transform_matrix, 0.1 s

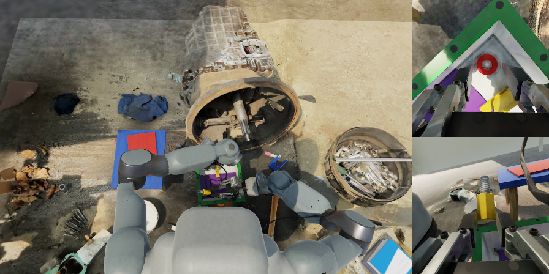R 300 22 242, -12 98 -17, 98 9 -16, 24. L 455 38 147, 12 28 -95, 82 -57 -6, 41. Camera 7 17 1583, 38 1 -93, 2 -100 -1
right matrix: 0.139 0.983 -0.118 0.300 0.186 0.091 0.978 0.022 0.973 -0.158 -0.170 0.242; gripper: 0.024
left matrix: 0.561 0.819 0.121 0.455 0.772 -0.570 0.281 0.038 0.299 -0.064 -0.952 0.147; gripper: 0.041

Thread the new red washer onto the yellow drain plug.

right gripper: 0.000
left matrix: 0.562 0.818 0.121 0.455 0.771 -0.571 0.283 0.038 0.301 -0.066 -0.951 0.142; gripper: 0.042
